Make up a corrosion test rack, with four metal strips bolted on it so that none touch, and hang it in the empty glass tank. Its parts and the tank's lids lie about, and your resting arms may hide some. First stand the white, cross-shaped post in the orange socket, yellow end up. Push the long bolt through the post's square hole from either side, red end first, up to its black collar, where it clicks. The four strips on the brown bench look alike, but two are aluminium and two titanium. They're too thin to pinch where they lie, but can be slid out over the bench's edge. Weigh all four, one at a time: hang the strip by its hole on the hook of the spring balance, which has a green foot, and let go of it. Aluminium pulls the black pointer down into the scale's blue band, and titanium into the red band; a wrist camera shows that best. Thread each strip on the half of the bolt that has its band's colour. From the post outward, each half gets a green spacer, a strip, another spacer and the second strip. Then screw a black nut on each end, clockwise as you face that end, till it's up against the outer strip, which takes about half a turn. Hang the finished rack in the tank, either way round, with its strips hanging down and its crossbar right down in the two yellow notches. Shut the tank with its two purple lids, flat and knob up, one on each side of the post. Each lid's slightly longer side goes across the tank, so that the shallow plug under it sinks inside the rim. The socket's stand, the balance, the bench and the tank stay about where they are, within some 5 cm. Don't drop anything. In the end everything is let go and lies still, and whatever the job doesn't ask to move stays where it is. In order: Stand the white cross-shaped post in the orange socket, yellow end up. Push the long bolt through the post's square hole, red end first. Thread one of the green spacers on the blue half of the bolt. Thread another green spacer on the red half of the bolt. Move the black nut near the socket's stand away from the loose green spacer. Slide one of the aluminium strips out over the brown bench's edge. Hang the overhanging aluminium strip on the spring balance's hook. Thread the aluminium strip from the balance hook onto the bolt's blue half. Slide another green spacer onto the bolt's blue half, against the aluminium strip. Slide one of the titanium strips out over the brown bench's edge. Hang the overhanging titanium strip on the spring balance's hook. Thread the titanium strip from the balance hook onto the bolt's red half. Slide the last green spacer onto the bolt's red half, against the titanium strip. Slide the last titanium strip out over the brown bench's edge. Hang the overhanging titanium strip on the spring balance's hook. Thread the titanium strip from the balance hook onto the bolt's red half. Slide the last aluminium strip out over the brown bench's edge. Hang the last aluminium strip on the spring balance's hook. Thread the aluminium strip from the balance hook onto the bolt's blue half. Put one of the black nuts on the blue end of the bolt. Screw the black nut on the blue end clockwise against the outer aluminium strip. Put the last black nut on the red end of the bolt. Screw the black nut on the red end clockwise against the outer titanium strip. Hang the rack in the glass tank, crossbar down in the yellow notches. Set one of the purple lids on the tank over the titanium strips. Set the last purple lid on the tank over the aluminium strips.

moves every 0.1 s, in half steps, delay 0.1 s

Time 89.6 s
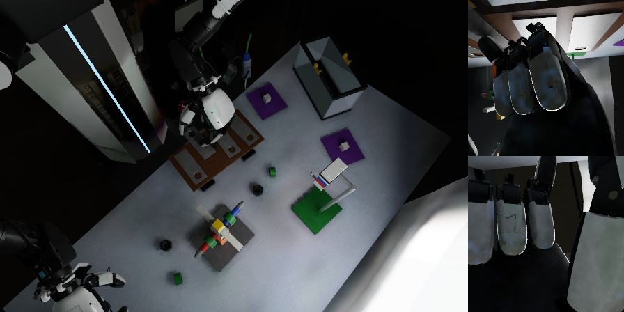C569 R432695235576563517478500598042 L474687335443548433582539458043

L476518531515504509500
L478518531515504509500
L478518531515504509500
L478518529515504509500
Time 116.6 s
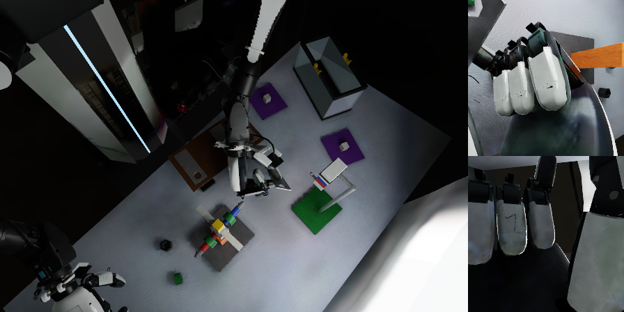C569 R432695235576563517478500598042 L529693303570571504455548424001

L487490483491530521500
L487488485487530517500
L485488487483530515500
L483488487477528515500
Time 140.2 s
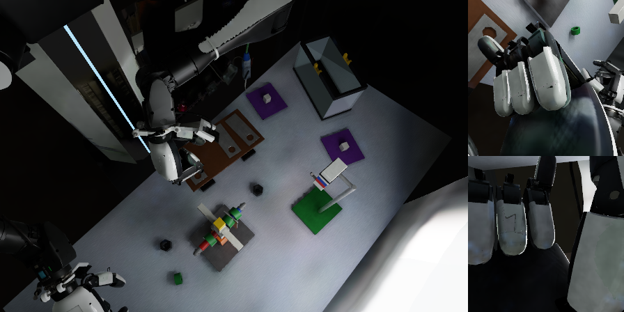C569 R432695235576563517478500598043 L478675317520588542475547415042

L494522508502506500500
L494520506
L494518506500504500500
L496516506
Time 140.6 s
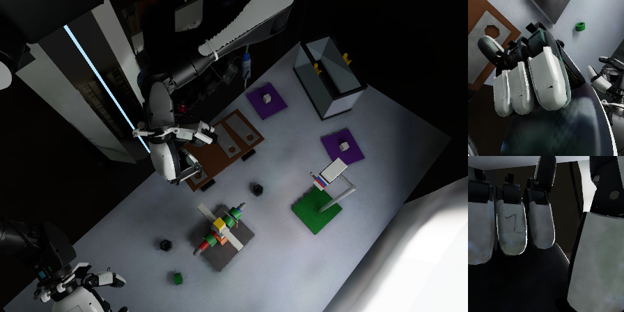C569 R432695235576563517478500598043 L477679318522588542473547416042

L494516506502504500500
L496514504
L498508502
L500504502
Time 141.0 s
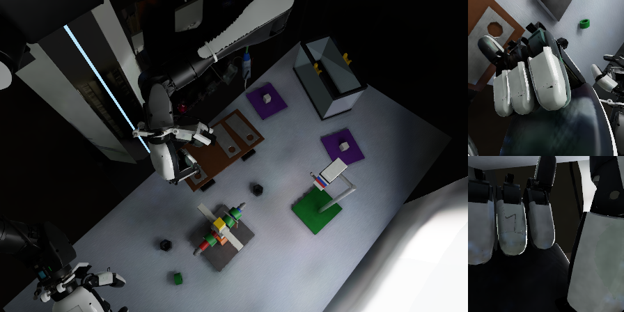C569 R432695235576563517478500598043 L476681319523588542471547417042

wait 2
L498516502500502496500
L494530504
L487532517506500502500
L485526523510498505500
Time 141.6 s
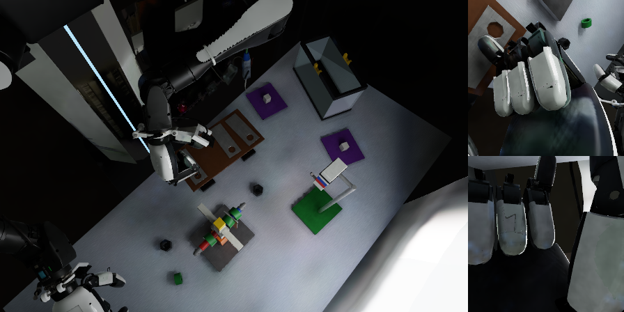C569 R432695235576563517478500598043 L475685320524587542471548417042

L491514513506498504500
L494508508
L480512529506498506500
L466514544509498510500
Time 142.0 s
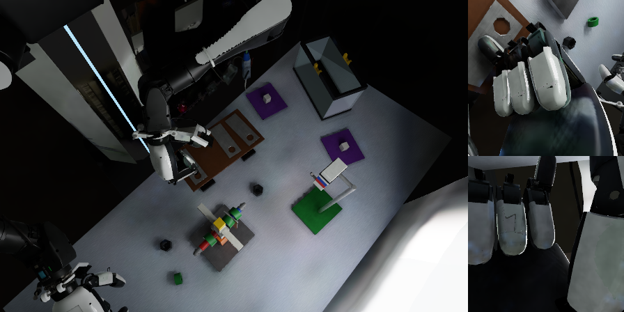C569 R432695235576563517478500598043 L475686320523587543472548417042

L465514550511500509500
L463514554510502507500
L465514552510502505500
L467512550512502505500
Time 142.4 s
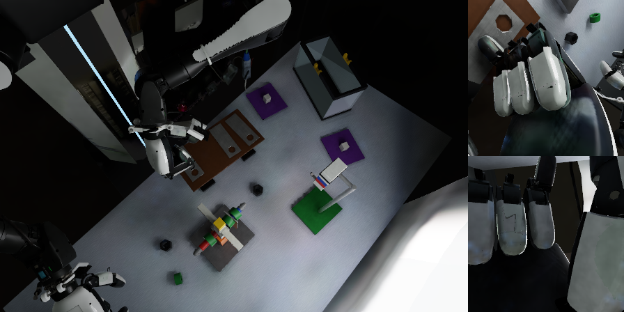C569 R432695235576563517478500598043 L472686324522588542472547416042

L474514542512500505500
L476514539510500505500
L476514539510500505500
L476512541510500507500
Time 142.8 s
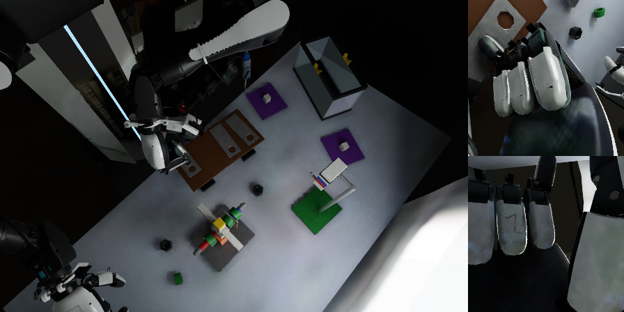C569 R432695235576563517478500598043 L469686328523588542472547416042

L476512539510500507500
L478512539510500505500
L478512537510500505500
L482514533510500505500
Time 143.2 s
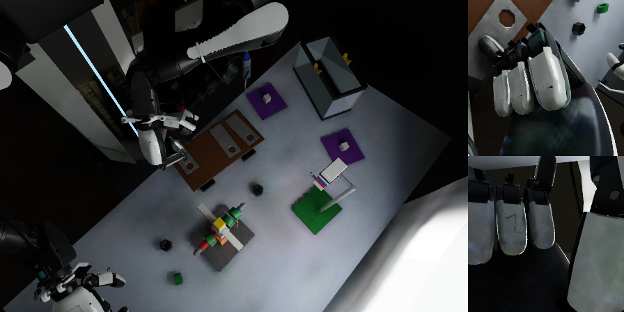C569 R432695235576563517478500598043 L467686330522588542472547417042

L486514529510500505500
L486512527510500505500
L486512527510500505500
L487512525510500505500
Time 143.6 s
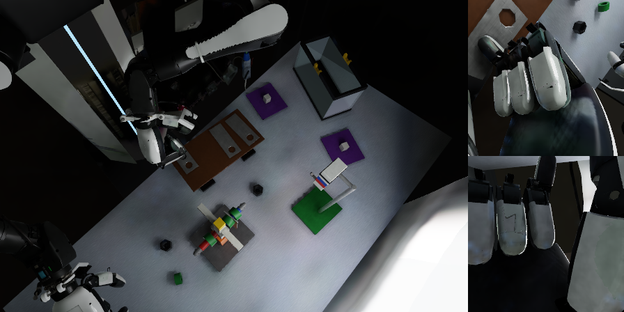C569 R432695235576563517478500598043 L467686331522588542472547417042

L487514525510500505500
L487512525510500505500
L487512525510500505500
L484514531510500505500
L480514535510500505500
L478514539512500505500
L476514541512500507500
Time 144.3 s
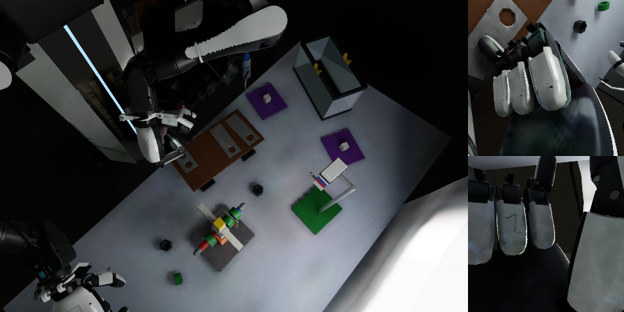C569 R432695235576563517478500598043 L466686332523588542472547416042

L478514537512500507500
L482514533512500507500
L484514531512500507500
L484514529512500505500
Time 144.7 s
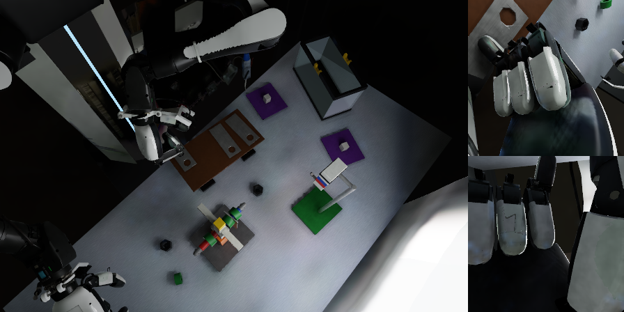C569 R432695235576563517478500598043 L465686333523588542472547417042

L484514529512500505500
L486514529512500507500
L486514529510500507500
L486514527510500507500
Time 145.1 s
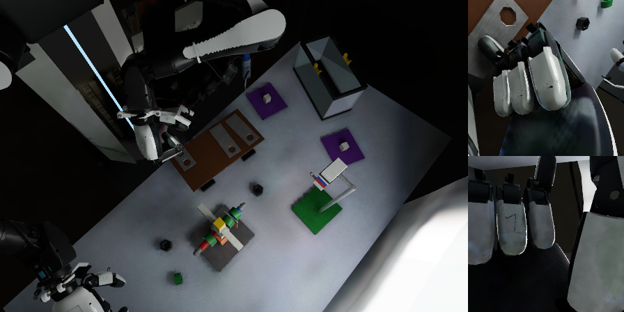C569 R432695235576563517478500598043 L465686333523588542472548417042

L486514527512500507500
L486514527512500507500
L486514527510500507500
L499500510504500502500
L510488493498502494500
L509470481500506492484
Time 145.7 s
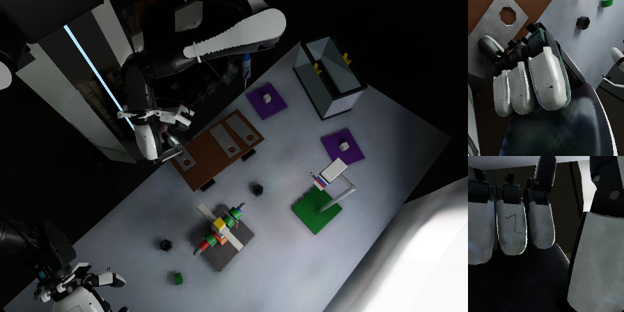C569 R432695235576563517478500598043 L465686333523587543471548417042

L506454472503508490484
L490468469514512493490
L476490473524512495500
L467506484530510498500
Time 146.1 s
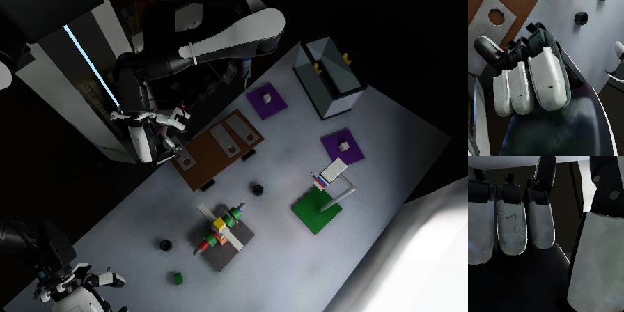C569 R432695235576563517478500598043 L465680330531582547468556424032

L463512488532512500500
L463516488530512500500
L461518488530510500500
L461520492532512500500
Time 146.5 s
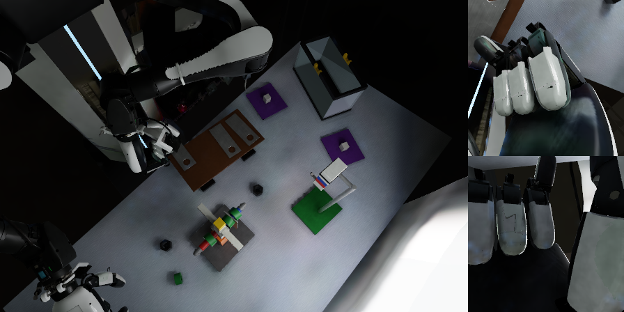C569 R432695235576563517478500598043 L458683329537568564462574444032

L462524494532512500500
L466528496530512496500
L472528500526510495500
L476524503520508497500
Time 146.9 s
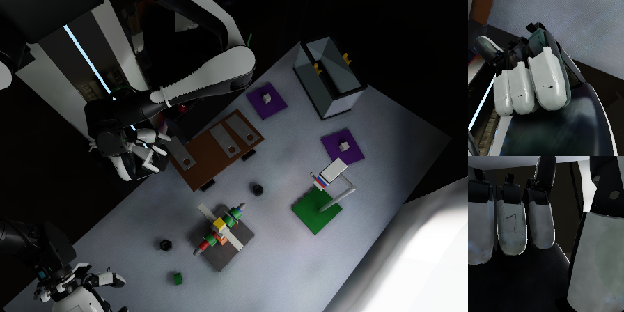C569 R432695235576563517478500598043 L452687328544554572459583463032

L488520505516508497500
L496518506512506495500
L501516510512504495500
L501514510510506495500
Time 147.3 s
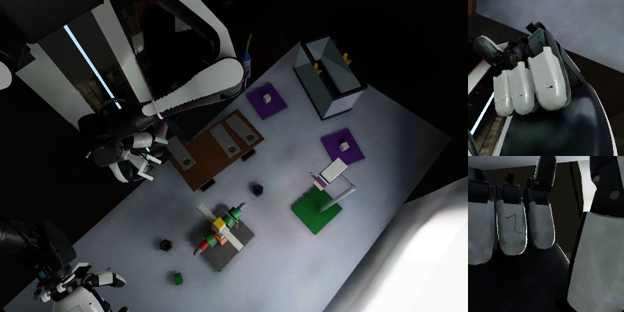C569 R432695235576563517478500598043 L451690329548547574459587472032

L502514508510506495500
L500516508510506495500
L500512508508502498500
L500506506
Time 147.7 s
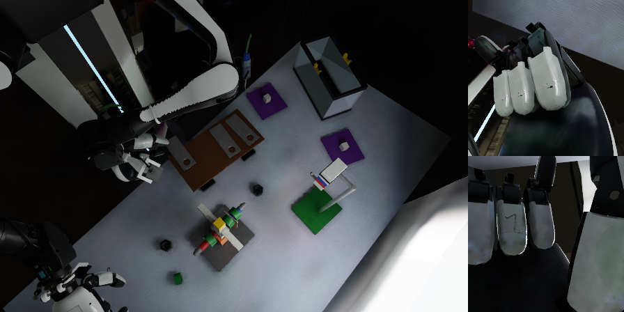C569 R432695235576563517478500598043 L451693330552541575460589479032

hold
hold
hold
L519500511
L535500520
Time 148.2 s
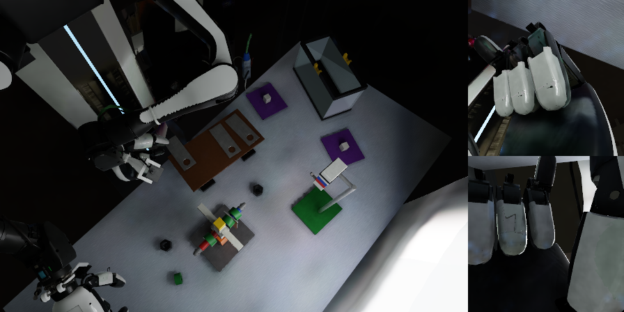C569 R432695235576563517478500598043 L451693331552541575460589479032

L541500524
L537500522
L523500511500500500470
L510500503500500500470
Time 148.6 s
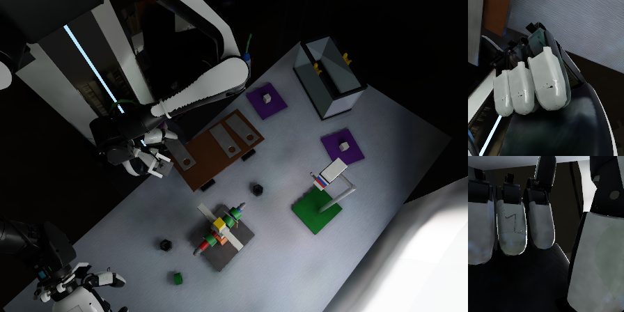C569 R432695235576563517478500598043 L458693334552539576461590480019

L502500502498500500484
hold
hold
hold
